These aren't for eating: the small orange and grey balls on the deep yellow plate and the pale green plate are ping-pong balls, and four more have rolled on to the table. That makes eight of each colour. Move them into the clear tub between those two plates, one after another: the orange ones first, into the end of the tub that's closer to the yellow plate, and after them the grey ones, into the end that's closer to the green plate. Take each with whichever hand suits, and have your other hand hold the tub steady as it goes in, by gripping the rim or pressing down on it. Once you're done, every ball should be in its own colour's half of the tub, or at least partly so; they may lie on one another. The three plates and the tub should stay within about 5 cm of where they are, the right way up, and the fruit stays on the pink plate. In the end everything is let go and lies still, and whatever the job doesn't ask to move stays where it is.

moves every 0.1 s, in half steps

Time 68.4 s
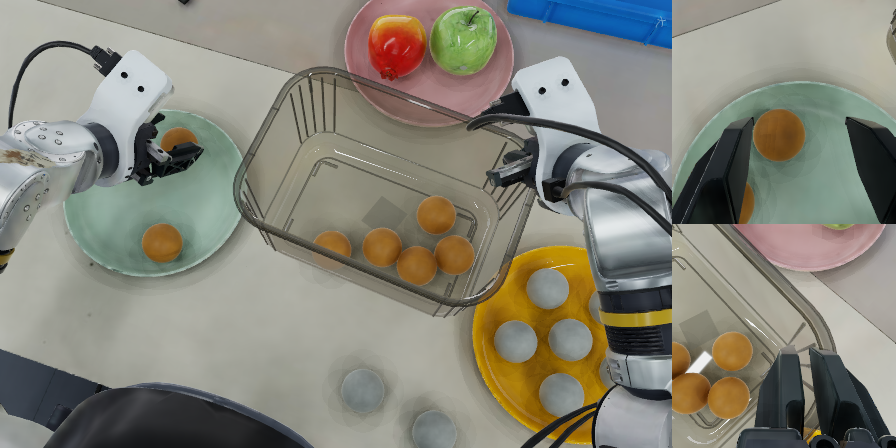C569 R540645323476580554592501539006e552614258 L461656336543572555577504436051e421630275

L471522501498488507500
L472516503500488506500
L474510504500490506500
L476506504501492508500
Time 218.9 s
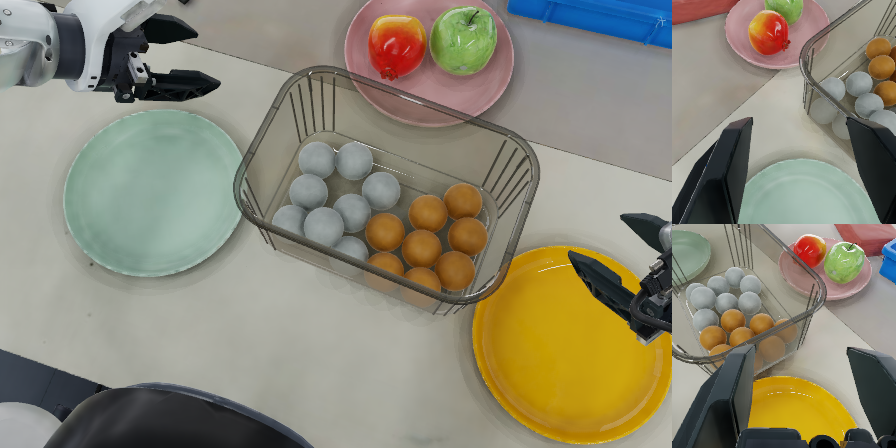C569 R551628297450547572582501557051e563606220 L472626338573560534542500409052e419601282

hold
hold
hold
hold
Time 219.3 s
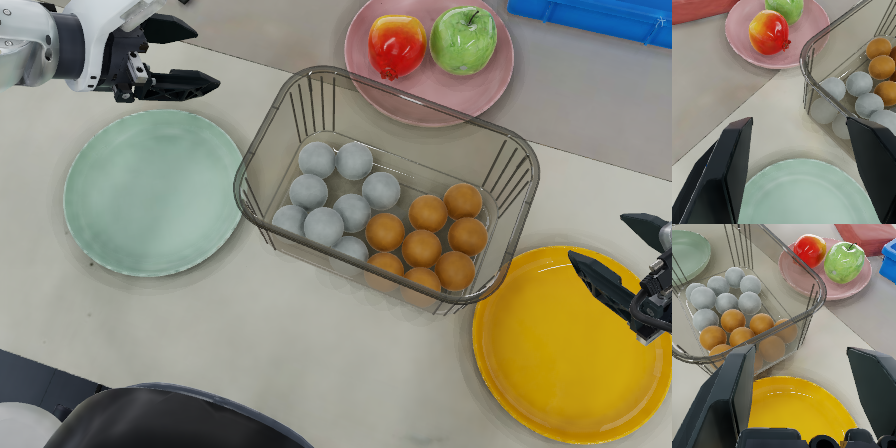C569 R551628297450547572582501557051e563606220 L472626338573560534542500409052e419601282

hold
hold
hold
hold
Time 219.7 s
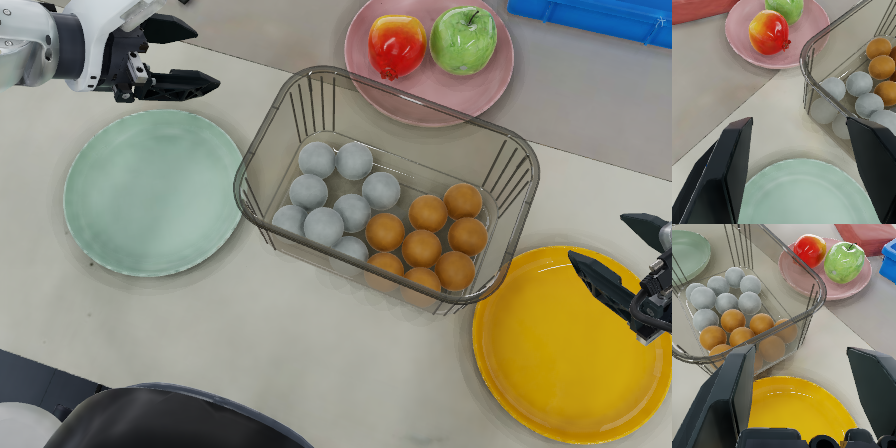C569 R551628297450547572582501557051e563606220 L472626338573560534542500409052e419601282

done
